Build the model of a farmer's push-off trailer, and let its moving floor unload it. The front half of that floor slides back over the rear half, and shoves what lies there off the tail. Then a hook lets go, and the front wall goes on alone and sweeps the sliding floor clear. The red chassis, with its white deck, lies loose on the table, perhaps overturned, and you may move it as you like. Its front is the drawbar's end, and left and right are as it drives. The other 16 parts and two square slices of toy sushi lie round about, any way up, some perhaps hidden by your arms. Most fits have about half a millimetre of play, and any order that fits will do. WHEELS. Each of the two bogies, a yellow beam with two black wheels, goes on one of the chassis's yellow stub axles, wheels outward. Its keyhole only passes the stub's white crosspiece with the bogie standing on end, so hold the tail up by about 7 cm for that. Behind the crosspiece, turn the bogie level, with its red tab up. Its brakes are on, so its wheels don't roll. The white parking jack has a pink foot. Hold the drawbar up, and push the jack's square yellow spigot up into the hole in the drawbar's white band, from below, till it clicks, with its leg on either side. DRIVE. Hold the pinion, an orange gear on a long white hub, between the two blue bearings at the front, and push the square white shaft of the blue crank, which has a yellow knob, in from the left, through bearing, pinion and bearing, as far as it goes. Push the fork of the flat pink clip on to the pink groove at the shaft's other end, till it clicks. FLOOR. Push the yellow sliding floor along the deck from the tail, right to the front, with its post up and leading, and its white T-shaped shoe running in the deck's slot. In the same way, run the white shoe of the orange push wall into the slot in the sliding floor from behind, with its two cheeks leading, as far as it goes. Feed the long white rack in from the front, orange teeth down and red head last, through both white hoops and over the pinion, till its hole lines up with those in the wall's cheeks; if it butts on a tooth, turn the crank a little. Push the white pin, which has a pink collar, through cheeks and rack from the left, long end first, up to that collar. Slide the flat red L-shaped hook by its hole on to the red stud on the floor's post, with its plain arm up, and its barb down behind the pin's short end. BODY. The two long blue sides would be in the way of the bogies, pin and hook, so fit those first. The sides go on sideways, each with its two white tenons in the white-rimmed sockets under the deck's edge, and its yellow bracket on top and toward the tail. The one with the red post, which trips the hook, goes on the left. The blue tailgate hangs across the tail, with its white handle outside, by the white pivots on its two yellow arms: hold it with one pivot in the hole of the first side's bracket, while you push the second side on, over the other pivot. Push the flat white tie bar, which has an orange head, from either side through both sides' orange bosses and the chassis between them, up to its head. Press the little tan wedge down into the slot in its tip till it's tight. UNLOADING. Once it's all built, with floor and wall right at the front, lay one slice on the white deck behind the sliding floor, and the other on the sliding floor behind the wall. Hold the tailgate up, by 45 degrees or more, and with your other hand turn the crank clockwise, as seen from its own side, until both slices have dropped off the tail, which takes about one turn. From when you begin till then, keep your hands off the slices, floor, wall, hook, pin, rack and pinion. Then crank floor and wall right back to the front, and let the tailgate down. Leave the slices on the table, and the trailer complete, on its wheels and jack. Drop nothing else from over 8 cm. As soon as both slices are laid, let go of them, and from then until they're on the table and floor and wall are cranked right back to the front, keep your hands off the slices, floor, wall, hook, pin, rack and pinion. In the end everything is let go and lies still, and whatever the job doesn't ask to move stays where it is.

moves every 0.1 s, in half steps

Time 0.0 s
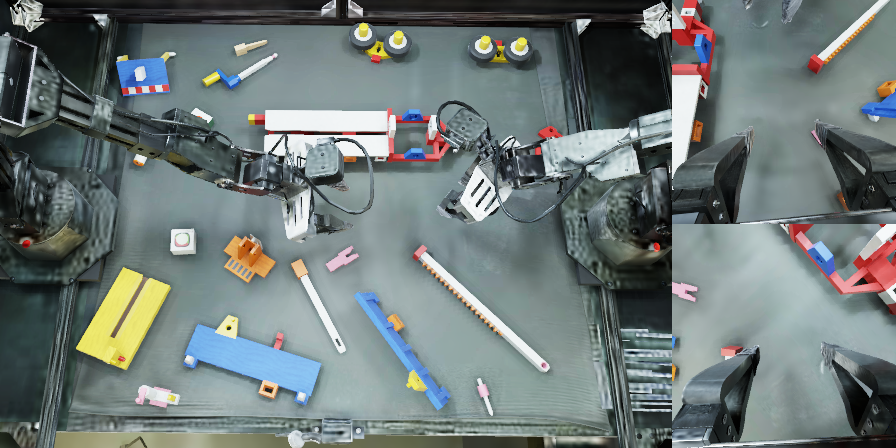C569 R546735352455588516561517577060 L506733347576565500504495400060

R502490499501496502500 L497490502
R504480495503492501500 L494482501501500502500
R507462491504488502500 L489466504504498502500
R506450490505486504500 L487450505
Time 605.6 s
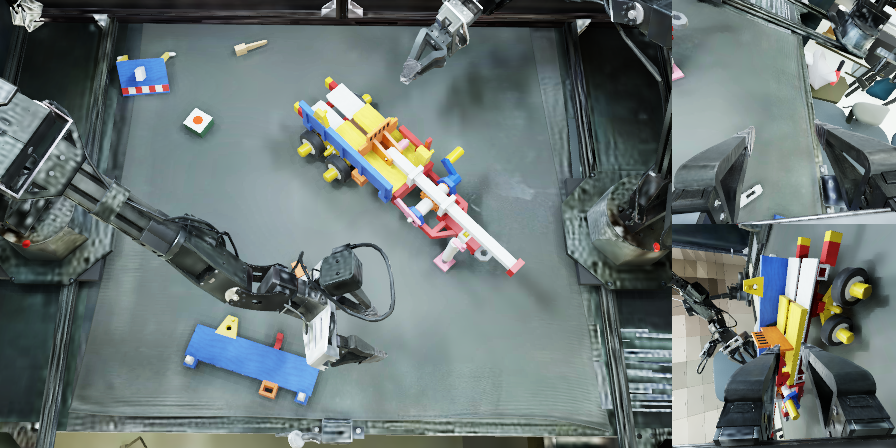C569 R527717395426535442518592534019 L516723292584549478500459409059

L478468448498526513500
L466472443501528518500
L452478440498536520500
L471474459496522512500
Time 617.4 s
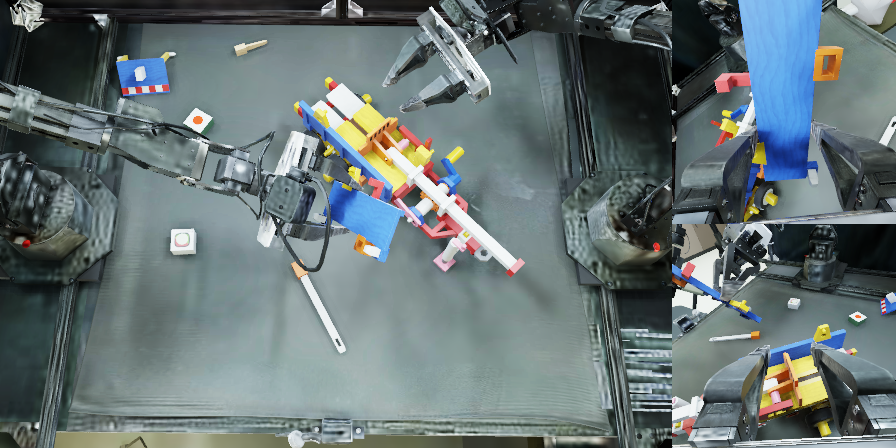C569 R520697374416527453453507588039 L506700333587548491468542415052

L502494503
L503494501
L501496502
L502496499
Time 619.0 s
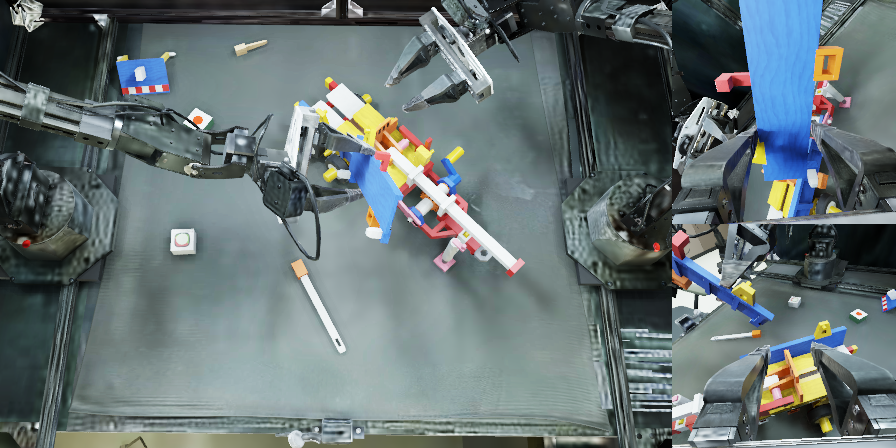C569 R520697374416527453453509588039 L512693344596527501481572433052

R492496495 L501512576535484484490
R498496501 L497512576535482488490
R499496503 L491514578537478492490
R499496503 L486516578536476495490
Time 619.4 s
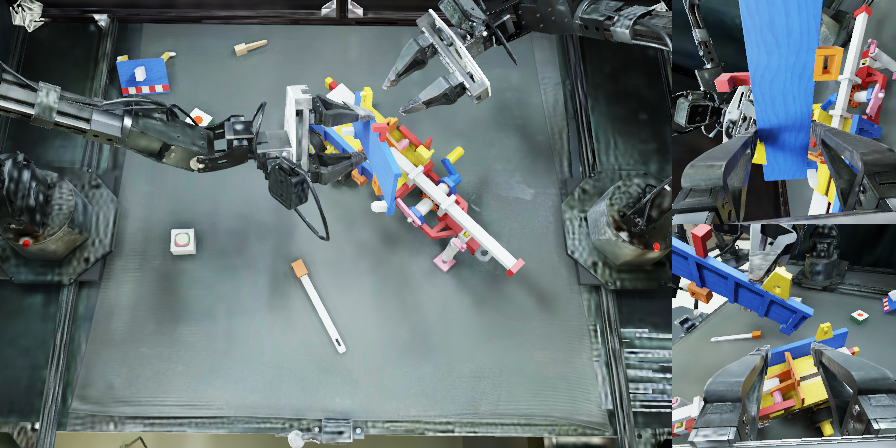C569 R520697373416527453453509588039 L512690357598515516495587451052

R500496500 L483518577535476496490
R500496500 L477520579535474500490
R501496502 L474520578533472501490
R500496500 L479524550523480503490
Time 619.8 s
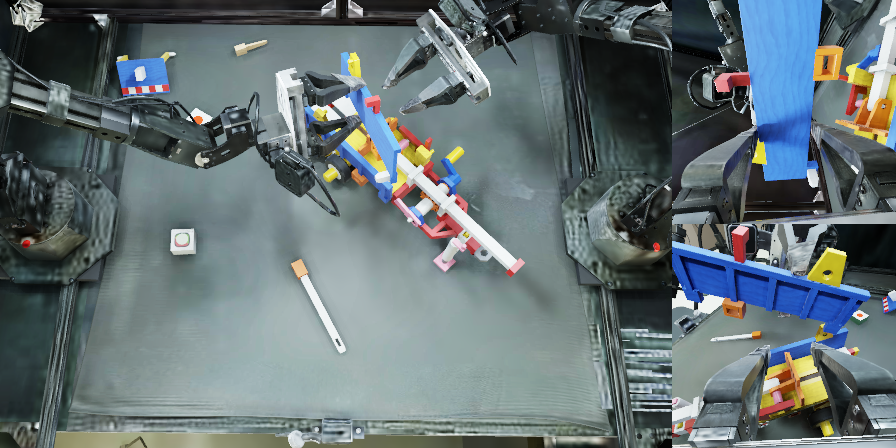C569 R520697373416527453453509588039 L510689370594506532504596471052

L481524542517484506490
L480524537519484508490
L480524540519484508490
L479526536514486508490
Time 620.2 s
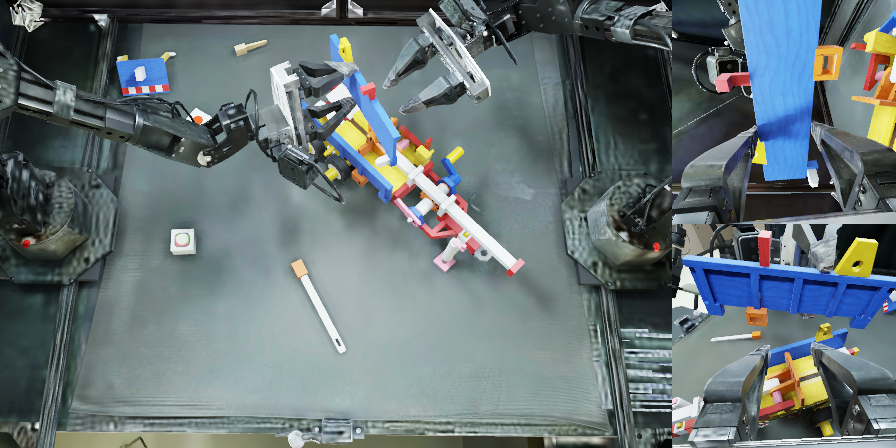C569 R520697373416527453453508588039 L508689376592503540505598481052

L482524529511488507490
L484526524509490507490
L485526518509492507490
L487526517507494508490
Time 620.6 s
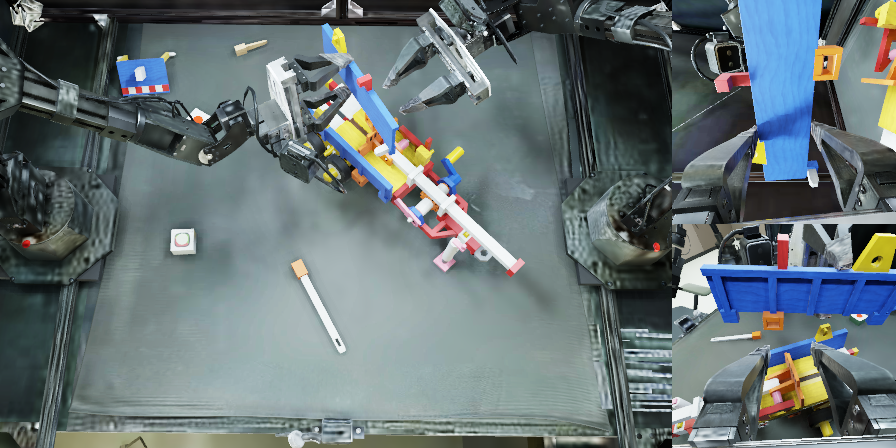C569 R520697373416527453453508588039 L506689380589500546506599488052

L487526517507494508490
L487526517507492508490
L488526514507494508490
L491524508504496507490
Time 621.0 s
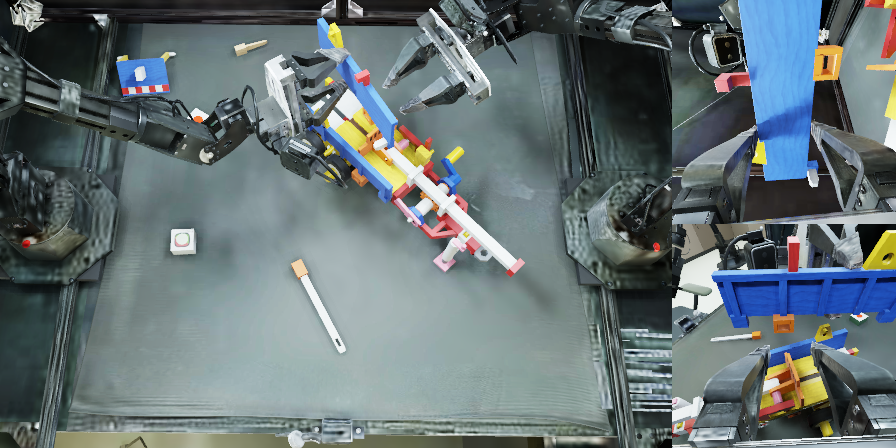C569 R520697373416527453453508588039 L505689383587499549505600492052

L491526505501498506490
L494526501500500507490
L494526501500500507490
L494526501500500507490
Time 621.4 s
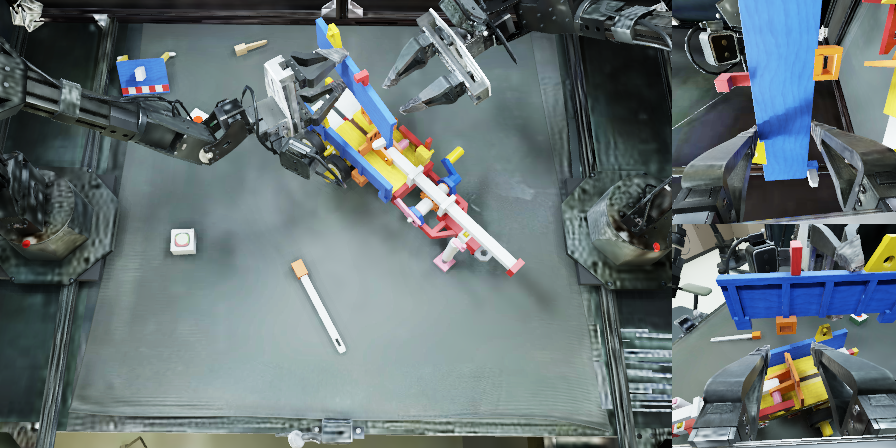C569 R520697373416527453453508588039 L504690383587500549504600492052

L497518499
L497512499
L498508501
hold
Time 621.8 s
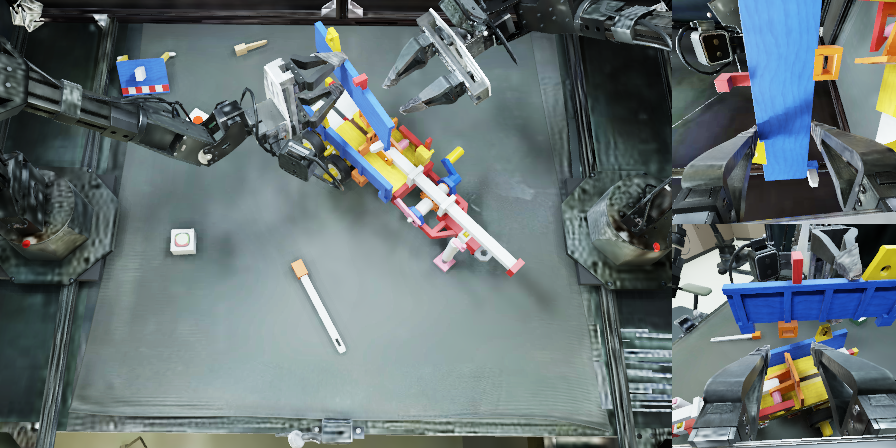C569 R520697373416527453453508588039 L504692383587502549502600492052

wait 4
R495502499
R491504496
R490506494
R489506493
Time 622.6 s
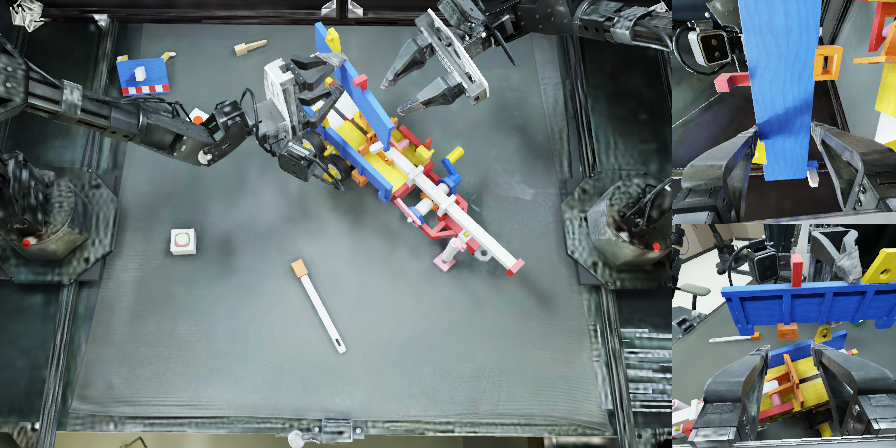C569 R519697373416527453454507588039 L504692383587502549502600492052

R486510492500498500500
R486512492
R487512494
R486512492500498500500
